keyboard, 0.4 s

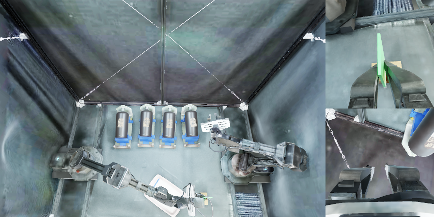R 301 1031 474, 9 57 82, -96 27 -8, 20. L 240 1185 40, 86 51 8, 2 13 -99, 3. Camera 1260, 1 89 45, 100 -1 0

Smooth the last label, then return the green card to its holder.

L> r1 x3
